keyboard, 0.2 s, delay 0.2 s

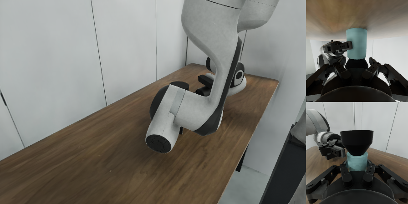R 105 404 704, -92 17 -37, -37 -1 93, 59. L 99 354 696, 27 5 96, -96 -1 27, 85. Camera 447, 0 48 88, 100 1 0

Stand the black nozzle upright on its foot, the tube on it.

R> a1 r5 q1 x40 L> r4 i1 e2
